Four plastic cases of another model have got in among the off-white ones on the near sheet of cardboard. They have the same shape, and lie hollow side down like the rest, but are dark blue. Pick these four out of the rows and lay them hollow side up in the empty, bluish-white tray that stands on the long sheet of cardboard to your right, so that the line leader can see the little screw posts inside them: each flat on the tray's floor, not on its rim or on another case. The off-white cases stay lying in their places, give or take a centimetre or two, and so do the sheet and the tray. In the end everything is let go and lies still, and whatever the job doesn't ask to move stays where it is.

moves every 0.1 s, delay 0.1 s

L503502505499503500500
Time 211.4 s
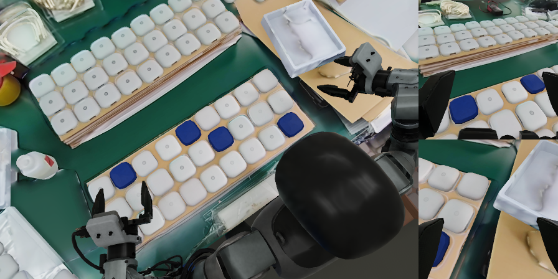C575 R570653329432557546557501582082e611649280 L457635261484525595598496517082e483653205

L505504510498506500500
L513510523494513501500
L519514534491519503500
L529523548486528505500
L536529555482534506500
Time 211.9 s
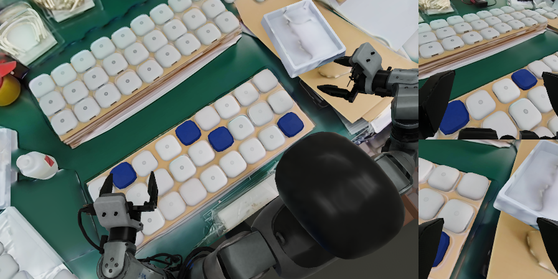C575 R570653329432557546557501582082e611649280 L463640271504534594600498496082e479650210

L541536555477537509487e473467525
L543543551474536511487
L538546541472534515493
L534551534470532516500
L520554522470527520500
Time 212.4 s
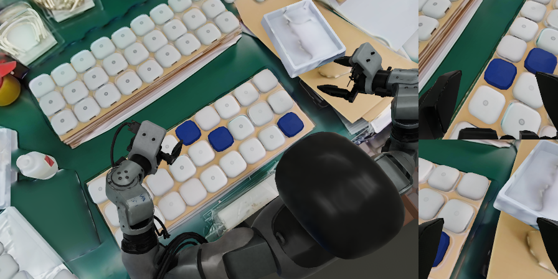C575 R570653329432557546557501582082e611649280 L478652292536564568585507448070e470638223

L509553514471523521500
L501545507476518519500
L495533505481514517500
L494522503487509513500
L495512504492507510500
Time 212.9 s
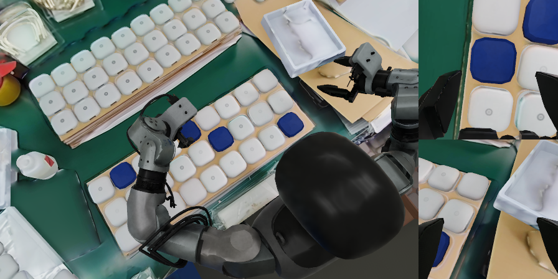C575 R570653329432557546557501582082e611649280 L483671297532591527563500423070e470633242

L496503504497503505500
L498497504501502503500
L500494504e499493501
L500493505503501501500
L502493505
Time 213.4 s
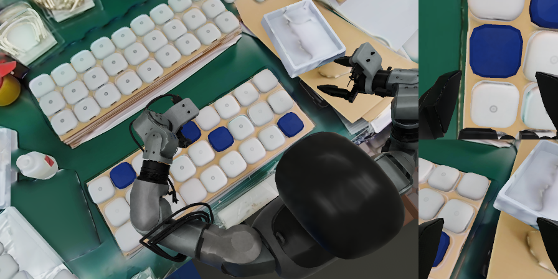C575 R570653329432557546557501582082e611649280 L481675297527594519561499421070e471632245

L502494505
L501493505
L501492505503500500500
L501492505
L500492505
L501492505
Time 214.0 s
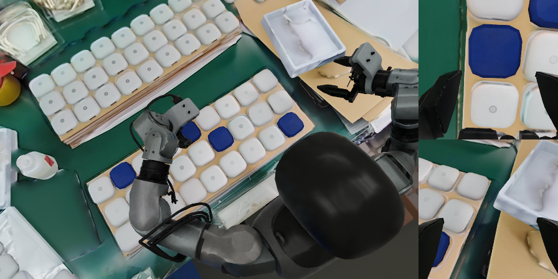C575 R570653329432557546557501582082e611649280 L481675297527594519561498420070e471632246

L501492505503501500500
L501492505
L503496508503501500500
L506501511503502500500
L508509512503502500500
L509515512
L506513510
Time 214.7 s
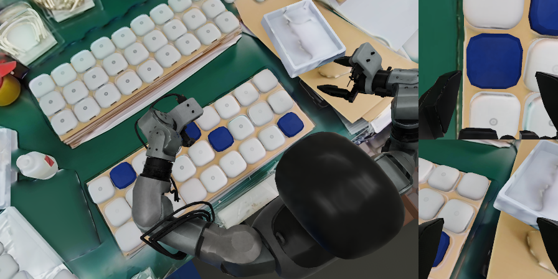C575 R570653329432557546557501582082e611649280 L484680299529594518559498419070e472634247

Re505495497 L504508510503500500500
Re506495497 L502504509503500500500
R499499499 L502503508503501501500
R499497501 L502500507
R500498501 L502498505
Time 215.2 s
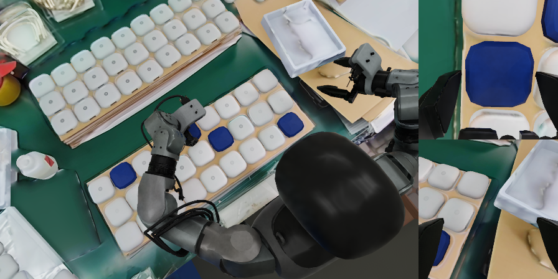C575 R570653329433558546557502582082e612648279 L485684300528594519559499420070e473636248

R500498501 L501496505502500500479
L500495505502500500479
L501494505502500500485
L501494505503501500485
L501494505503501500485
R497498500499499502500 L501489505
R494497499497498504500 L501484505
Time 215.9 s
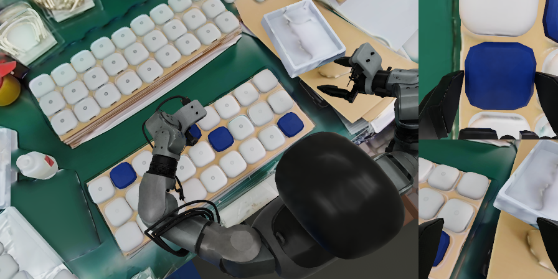C575 R570653329432558546557501582082e612648280 L485685300528594519559499419065e473637249

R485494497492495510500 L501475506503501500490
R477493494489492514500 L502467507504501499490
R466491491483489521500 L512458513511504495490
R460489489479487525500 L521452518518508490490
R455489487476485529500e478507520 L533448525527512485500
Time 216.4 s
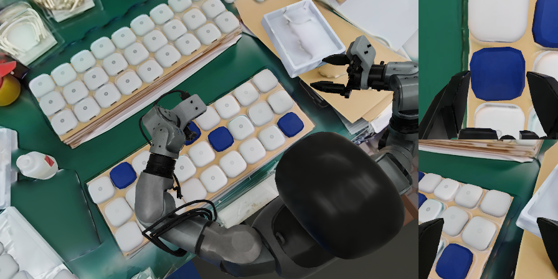C575 R559647328415545529544527586082e606649286 L488674302532591525557502418049e472635248

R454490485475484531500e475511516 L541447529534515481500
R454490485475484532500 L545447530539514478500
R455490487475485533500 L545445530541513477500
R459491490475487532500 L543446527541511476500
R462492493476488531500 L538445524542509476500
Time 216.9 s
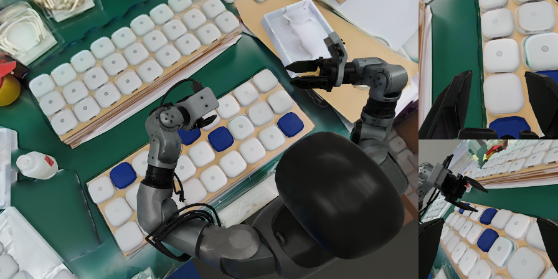C575 R542642323400508502507567574082e594654291 L503660312559562551547525415049e473640245

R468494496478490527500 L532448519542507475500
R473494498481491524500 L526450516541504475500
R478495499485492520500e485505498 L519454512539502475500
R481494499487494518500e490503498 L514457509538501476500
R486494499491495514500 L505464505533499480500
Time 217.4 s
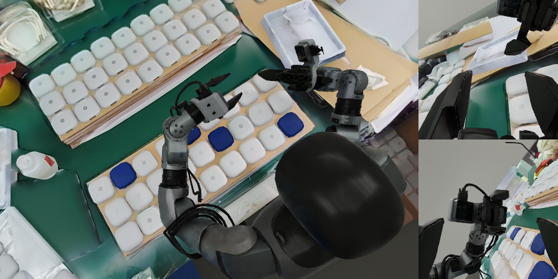C575 R530640323405469495470583546082e581660290 L518643321576496565557551436049e482655246

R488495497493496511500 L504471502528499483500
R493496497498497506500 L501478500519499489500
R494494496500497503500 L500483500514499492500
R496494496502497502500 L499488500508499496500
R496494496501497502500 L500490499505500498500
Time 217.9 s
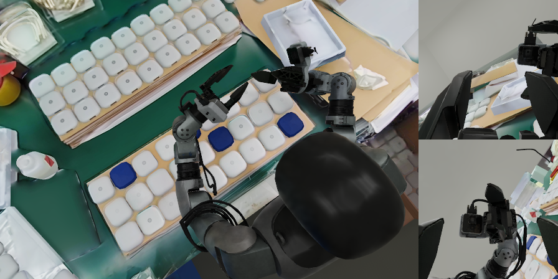C575 R529640324408461496463584540082e580660290 L519637322572467561568555451049e490660250

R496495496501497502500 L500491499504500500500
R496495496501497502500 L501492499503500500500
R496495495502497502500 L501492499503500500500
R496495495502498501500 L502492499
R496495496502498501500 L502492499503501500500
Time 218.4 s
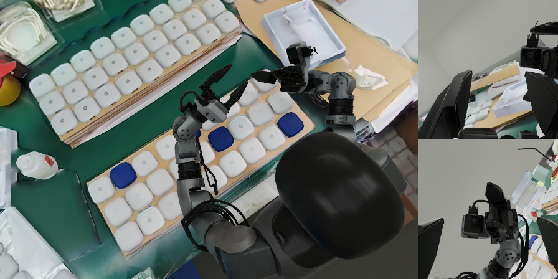C575 R528640324408461496463584540082e580660290 L518637322571466562568555451049e490660250

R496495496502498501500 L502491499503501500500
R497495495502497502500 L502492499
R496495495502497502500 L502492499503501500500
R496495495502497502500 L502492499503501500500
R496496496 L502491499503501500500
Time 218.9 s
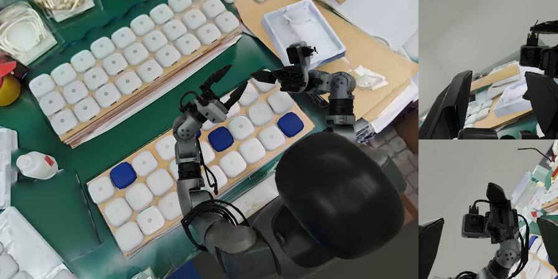C575 R529639324408461496462584540082e580660290 L518637322571466562568555451049e490660250

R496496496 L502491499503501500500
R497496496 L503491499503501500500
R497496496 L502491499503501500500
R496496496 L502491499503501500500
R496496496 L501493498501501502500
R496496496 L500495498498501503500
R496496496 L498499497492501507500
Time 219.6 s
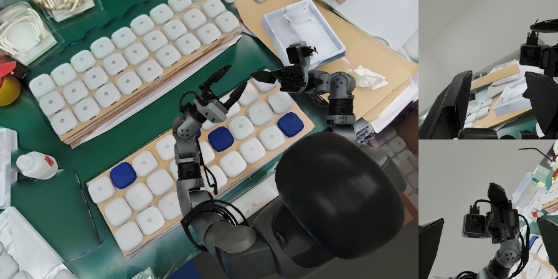C575 R529639324408460496462583540082e580660290 L517637322571469563567555451049e488659249

R496496496 L497504496487501510500
R497496497 L493510493480501515500
R498496497 L490514492474501518500
R499497498 L483518489469500519500
R500498498 L480520486467498519500
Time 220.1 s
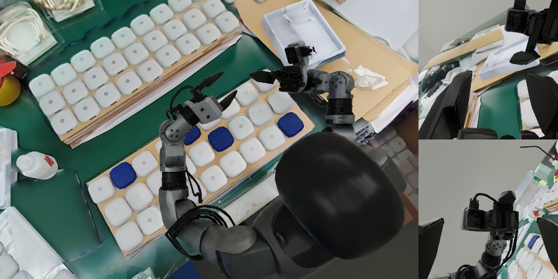C575 R528639323409460494461583540082e580660290 L511646319573510568555549433049e479652244

L473525482466495519520
L470528480465494519520
L465530477465492518511
L462532475466490518500
L461533473467489517500
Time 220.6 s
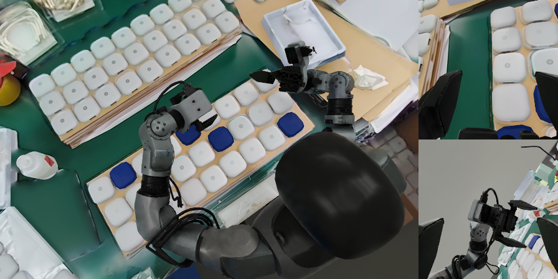C575 R528639323409460494461583540082e580660290 L497660309556563553553522418069e471640241

L460533474469488517500
L464528477474488514500e499490504
L468523481479489512500
L477513488487492508500
L485506494492495506500
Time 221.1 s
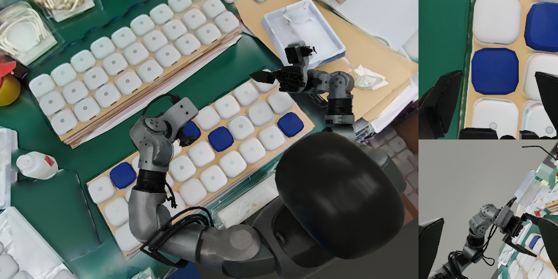C575 R528638323409459493460582541082e580660290 L484672299537588531563502422069e470635242

L493500499498498503500
L496495503
L499493504
L499493504
L499493504
L499493504
L499493504
L499494504
L499494504
L499494504
L499494504
L499494504
L499494504
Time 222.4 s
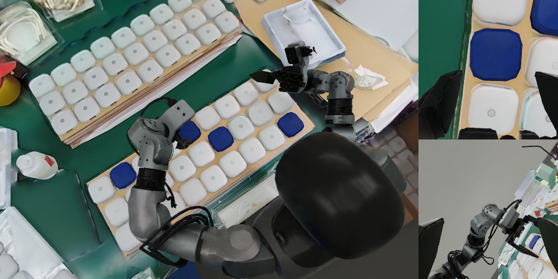C575 R528638323409460493460582540082e580660290 L481675297533591527565499424069e470634242

L500495503
L500497502
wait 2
L502504501
L504510502500501500500
L508519504
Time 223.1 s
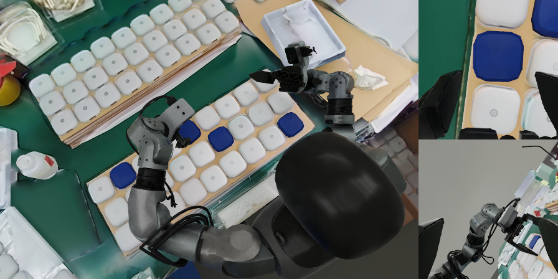C575 R528638323409460493460582540082e580660290 L481675298533590528565500424069e470635243

L510525506
L508523505
L506518504
L504513503
L504512502
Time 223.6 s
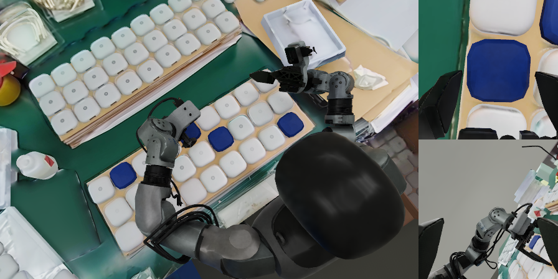C575 R528638323409460493460582540082e580660290 L484683300533590528564500423069e472639244

L503508501
L502505500
L502503500
L502503500
L502503499
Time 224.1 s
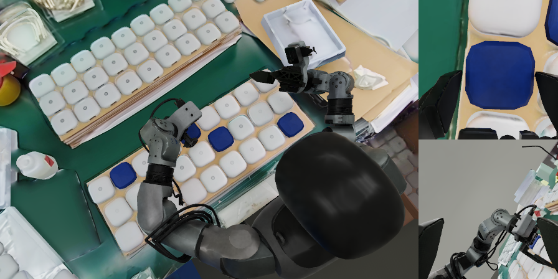C575 R528638323409460493460582540082e580660290 L485684301533590528564500423069e472640245

L502502499
L502502499
L502502499
L502502499
L502502499
L502502499
L502502499
L502501500
L502501500
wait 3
L501500500500501500480
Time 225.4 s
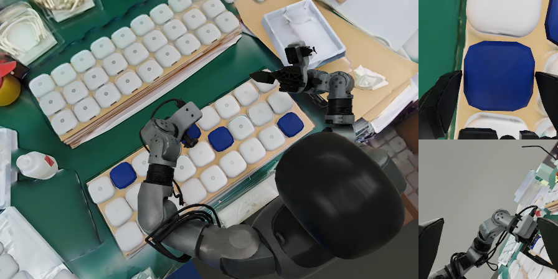C575 R528638323409460493460582540082e580660290 L485685301533590528564500423069e473640245

L501500500500501500480
L501500500500501500485
L500500500500501500485
L500500500500500500485
L500494500
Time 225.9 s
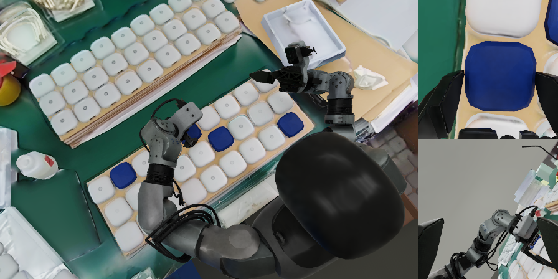C575 R528638323409460493460582540082e580660290 L485685301533590528563500423065e472639245

L500489500
L501478501501501499490
L502470502
L514459512509506494490
L527453520515511489490
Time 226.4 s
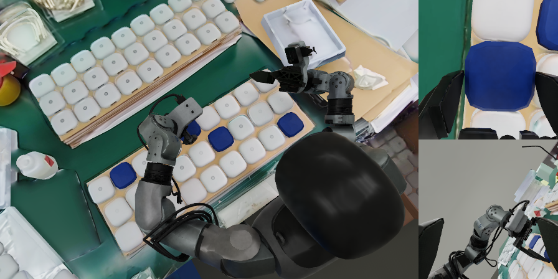C575 R528638323409459493460582540082e580660290 L486676302534589530562503421065e472637246

Re508499500 L539448530525516482490
Re509499500 L547445536531519478490
L545446535536517475490
R498499501 L539445533538513474490
R500500502 L529447527539508473490
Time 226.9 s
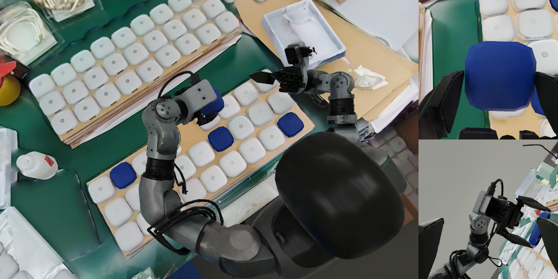C575 R528638322409459493460582540082e582660290 L505656316566556550545524414065e475641249

R500500502 L523449523539505472490
R495499503497500500500 L509453515539500472490
R490498504495500501500e498498503 L500453510539497473490
R480495505491498503500e490497505 L492460504534494476490
R471493506488497505500 L490466501529494479490
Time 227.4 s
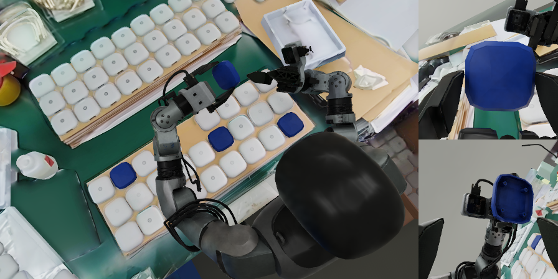C575 R524638323409459494459584536082e580660291 L510638324577494564558548434065e482651251

R473493506489497504500 L490476499520495486490
R480496505492498502500 L493483499514497490490
R491499504496499501500 L496490499507499495490
R496499502 L499495499503500497490
R499499501 L500497499
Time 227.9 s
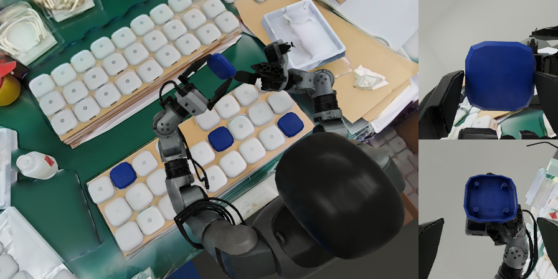C575 R517637324411455495455586524082e574659292 L508632324571473565568551447065e486655252

R499499501 L501497499
R499498501 L501498499
R499498501 L501498499
R499499501 L501498499
R499498501 L501498499
R499498501 L501498499
R499499501 L501498499
R499499501 L501498499
R499499501
R499499501
R495497502
R491495502499500500500
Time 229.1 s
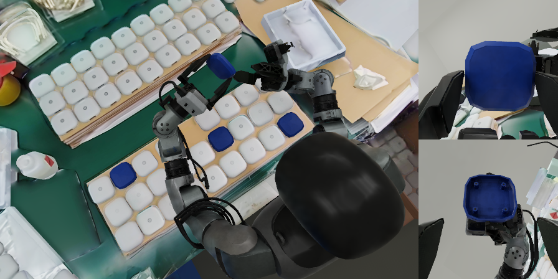C575 R516636324411454495454586525082e573658293 L507632324571472565568551448065e486655252

R481491502499499499500
R475488502
R475486501
R478489501
R483491500
